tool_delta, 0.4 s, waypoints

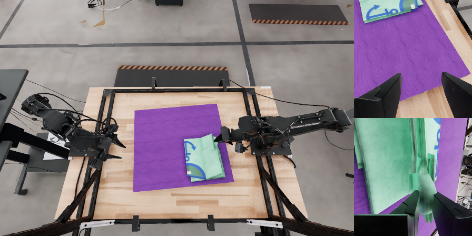R 188 771 236, -79 61 -7, -61 -79 -6, 12. L -240 683 161, 69 70 -18, -25 0 -97, 39. Camera 928, -1 91 42, 100 1 0

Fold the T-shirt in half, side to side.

R499493501500500500488 L500500500500500500501
